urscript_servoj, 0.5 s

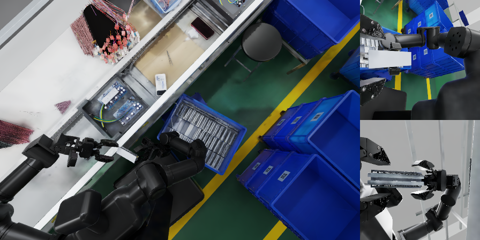R joints 28 -46 15 -105 -101 80 94, 148 -185 858, 31 47 83, -38 86 -34, 28. L joints 71 158 66 -102 61 -26 -58, 213 -136 900, -70 -53 -48, -41 85 -34, 41. Camera 70 -437 1828, 7 -6 -100, -63 -77 0
servoj([0.4821, -0.7954, 0.2539, -1.8369, -1.7596, 1.3913, 1.6328]) # right
rq_move(168) # right
servoj([1.2308, 2.7629, 1.1470, -1.7760, 1.0723, -0.4609, -1.0174]) # left
rq_move(127) # left

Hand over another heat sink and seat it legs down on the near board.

rq_move(255) # right
servoj([1.2370, 2.7720, 1.1371, -1.7899, 1.0604, -0.4486, -0.9831]) # left
rq_move(87) # left
